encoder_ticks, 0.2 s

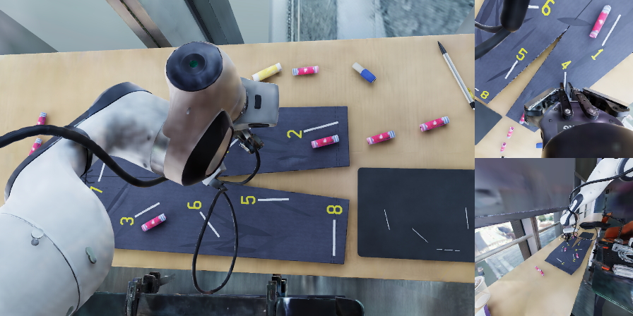R joints 20 47 -26 -101 30 141 23, 647 -44 25, -1 0 -100, 71 70 0, 11. Camera 454 -191 850, 17 18 -97, 5 -98 -17
2281,2579,1750,898,2391,3647,2313,11

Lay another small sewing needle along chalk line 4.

2283,2575,1740,910,2385,3636,2327,16
